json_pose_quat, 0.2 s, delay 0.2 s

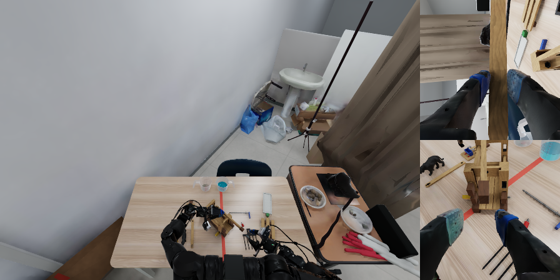R 212 -132 182, 55 74 -38, 77 -63 -11, 31. L 316 7 185, 3 -98 -18, -1 18 -98, 18. Camera -109 75 1221, 70 2 -71, 3 -100 1
{"right": {"position": [0.212, -0.132, 0.182], "rotation": [0.277, -0.763, -0.329, -0.482], "gripper": 0.031}, "left": {"position": [0.316, 0.007, 0.185], "rotation": [0.007, -0.011, 0.767, -0.642], "gripper": 0.018}}

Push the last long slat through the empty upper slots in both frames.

{"right": {"position": [0.216, -0.127, 0.179], "rotation": [0.279, -0.762, -0.333, -0.480]}, "left": {"position": [0.317, 0.006, 0.185], "rotation": [0.006, -0.007, 0.766, -0.642], "gripper": 0.000}}
